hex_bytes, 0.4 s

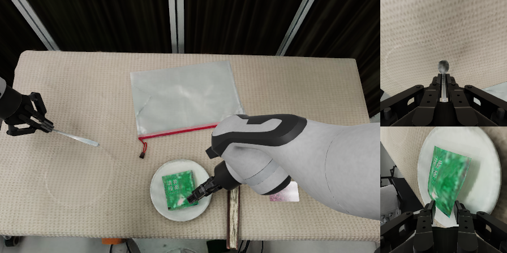R 32 818 95, -63 69 -35, 59 72 35, 30. L -382 738 273, 40 91 -15, 34 0 94, 6. Camera 860, 2 94 35, 100 -2 0

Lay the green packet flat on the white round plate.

7FF7D47F948D8067F99FD800800800800800809FFF
